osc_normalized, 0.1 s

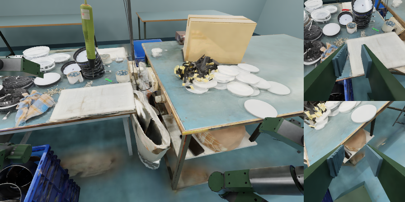R 458 -413 112, 70 -15 -70, -44 -86 -26, 41. L 662 480 222, 75 0 -66, 0 -100 0, 27. Base. Head 0 40. Camera 135 1 522, 77 0 -64, 1 -100 0

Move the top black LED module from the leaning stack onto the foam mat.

[0.000, 0.000, 0.000, 0.000, 0.000, 0.000, 0.07, 0.000, 0.000, 0.000, 0.000, 0.000, 0.000, 0.40, 0.009, 0.030, -0.004, 0.000, 0.000]
